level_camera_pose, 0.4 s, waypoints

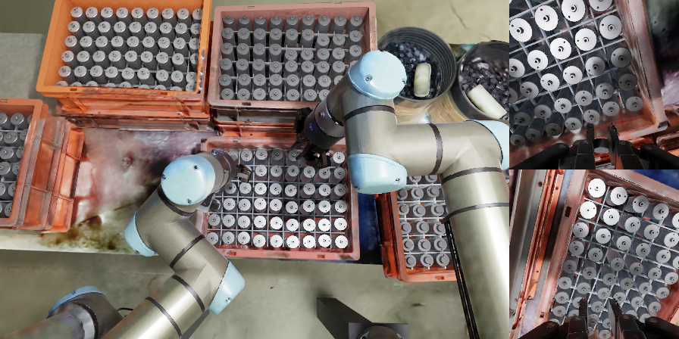R 85 750 214, -27 96 -9, 31 0 -95, 24. L -74 816 204, 14 93 33, -92 0 39, 17. Camera 1013, -2 97 22, 100 2 0
R521688303473596491531500405024 L482704301514593533408500539017

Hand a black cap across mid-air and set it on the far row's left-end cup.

R544681316479598496520500402023 L476708306486594532407499462015
